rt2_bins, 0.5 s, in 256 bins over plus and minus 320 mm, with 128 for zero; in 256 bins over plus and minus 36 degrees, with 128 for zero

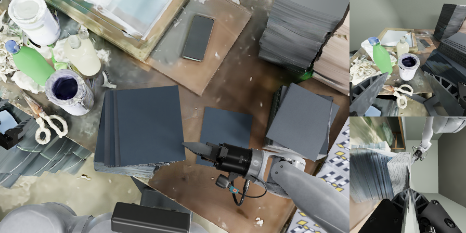R 229 -36 244, 15 99 0, 0 0 100, 1. L 245 395 242, 74 -33 -59, -38 -92 3, 83. Camera 109 -26 1010, 24 4 -97, 16 -99 0

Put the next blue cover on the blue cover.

0 131 111 144 119 130 116 255 128 128 128 128 128 128 0
